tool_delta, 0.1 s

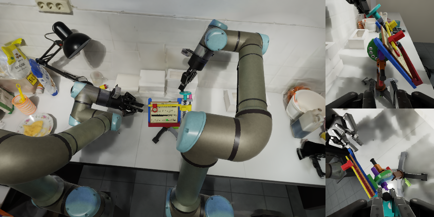R 109 716 608, -42 83 -35, 49 54 68, 14. L -99 812 547, 87 50 3, 4 1 -100, 27. Camera 1053, 1 83 56, 100 -2 0

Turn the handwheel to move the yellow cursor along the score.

R490507494500500500486 L500500500500500500499
